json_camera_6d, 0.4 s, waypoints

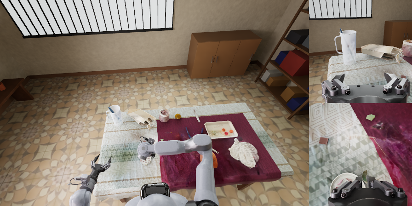R -24 422 1169, 14 44 89, 93 26 -27, 13. L -350 375 1023, 17 -48 86, 99 9 -14, 90. Camera 1193, -2 -68 -73
{"right": {"position": [-0.024, 0.422, 1.169], "rotation": [0.351, -0.861, 0.368, 0.926, 0.261, -0.274], "gripper": 0.013}, "left": {"position": [-0.350, 0.375, 1.023], "rotation": [0.011, -0.871, -0.491, 0.986, 0.091, -0.140], "gripper": 0.090}}

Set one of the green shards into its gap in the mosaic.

{"right": {"position": [-0.073, 0.472, 1.138], "rotation": [0.394, -0.848, 0.355, 0.906, 0.293, -0.305], "gripper": 0.010}, "left": {"position": [-0.350, 0.375, 1.023], "rotation": [0.011, -0.871, -0.491, 0.986, 0.091, -0.140], "gripper": 0.090}}
